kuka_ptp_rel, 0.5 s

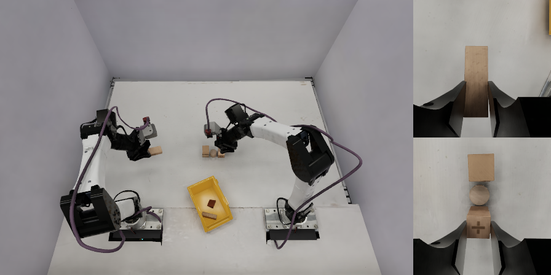R joints 32 105 67 -30 -30 -47, 290 -42 62, -1 60 -80, 100 1 -1, 30. L joints 12 69 58 -68 45 79, 226 260 168, 26 -65 -71, -92 -38 1, 30. Camera -169 29 963, 50 0 -87, 0 -100 0

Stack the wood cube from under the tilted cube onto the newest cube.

R: PTP_REL {A1 -0.28, A2 0.51, A3 0.68, A4 -0.89, A5 -0.54, A6 -0.68}
R: GRIP(50.4)
L: GRIP(0.0)
